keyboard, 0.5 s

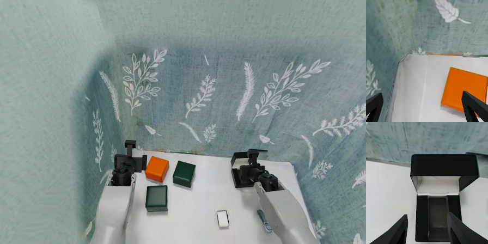R 307 813 419, -6 71 71, 100 0 8, 44. L -231 741 435, -8 63 77, 99 12 1, 89. Base. Camera 977, 0 75 66, 100 0 0

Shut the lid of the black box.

R> d22 r12 w52 i3
